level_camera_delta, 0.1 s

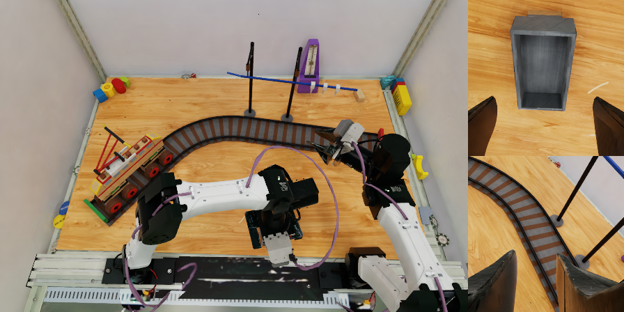R 192 689 463, -78 2 62, 59 -31 75, 30. L 80 865 290, 6 98 -17, -98 2 -20, 76. Camera 953, -2 86 51, 100 2 0

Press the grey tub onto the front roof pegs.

R499527495492497498501 L500514504503502503501
